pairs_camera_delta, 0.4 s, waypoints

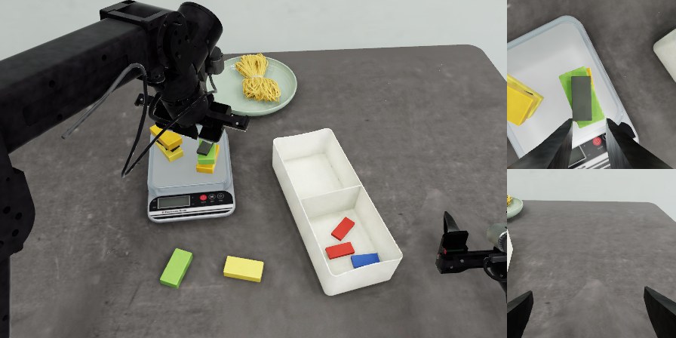R 318 69 600, -3 -55 84, 100 -6 0, 88. L -81 -52 686, 12 39 91, 94 26 -24, 26. Camera 609, 0 -65 -76

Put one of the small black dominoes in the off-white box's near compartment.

L: position x=-3 y=-1 z=+1 rotation rx=+0.4 ry=-1.2 rz=-0.2 grip=-1
